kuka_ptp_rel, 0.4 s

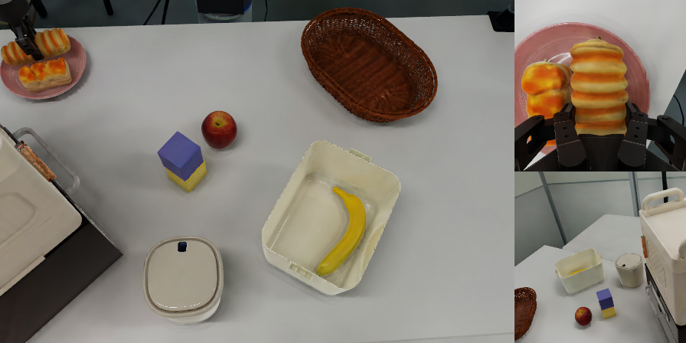R joints -242 -70 112 -132 -90 -354, 374 -409 60, 0 1 -100, -92 -38 0, 51. Camera 1063 111 862, -43 1 -90, -2 100 2

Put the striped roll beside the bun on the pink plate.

PTP_REL {A1 0.04, A2 0.57, A3 0.30, A4 -0.87, A5 0.00, A6 0.04}
GRIP(11.3)
